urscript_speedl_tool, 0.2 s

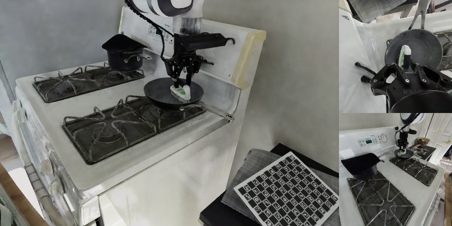R 56 307 695, 0 100 0, -87 0 -50, 45. Camera 403, 2 53 85, 100 -4 0

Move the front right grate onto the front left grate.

speedl(in_tool([0.002, 0.003, -0.032, 0.00, 0.00, 0.00]), a=5)
rq_move(126)
